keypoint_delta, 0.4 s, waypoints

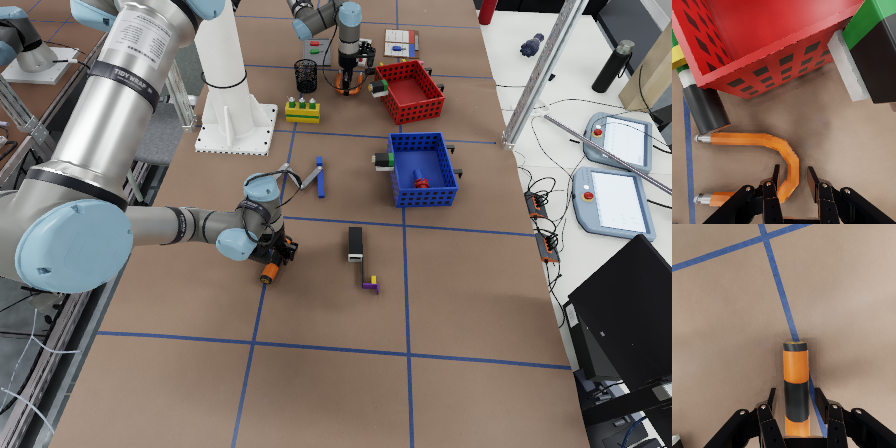R -160 987 575, 0 100 -1, -94 0 34, 57. L 55 990 1356, 0 100 0, -13 0 -99, 42. Camera 1014, 1 82 58, 100 -1 0

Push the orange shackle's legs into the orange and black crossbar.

R500509501504500500496500503 L499510500499500495500500504
